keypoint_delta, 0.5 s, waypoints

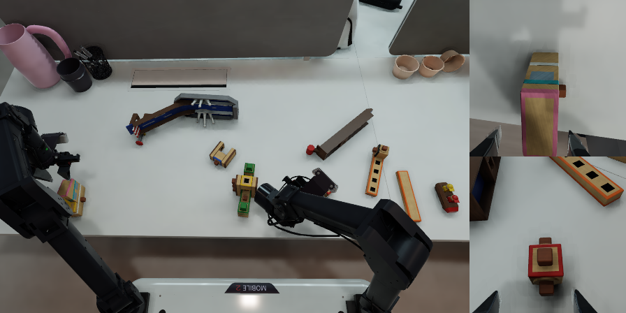R 211 811 295, 63 57 52, 61 3 -79, 54. L -535 748 327, -4 98 -18, 99 6 11, 49. Camera 865, -4 89 46, 100 4 0

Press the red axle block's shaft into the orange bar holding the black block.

R504515497501496505507492499 L499500500506500500497501499
